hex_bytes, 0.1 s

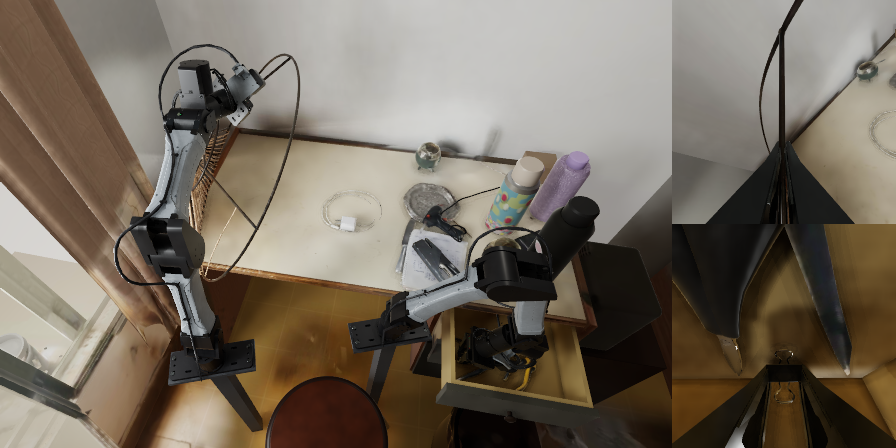R 365 1087 397, -37 92 7, -18 1 -98, 31. L -210 533 848, 43 26 86, 62 61 -50, 6. Camera 969, 0 78 63, 100 0 0

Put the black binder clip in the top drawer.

800800800800800800BFE800800800800800800FFF
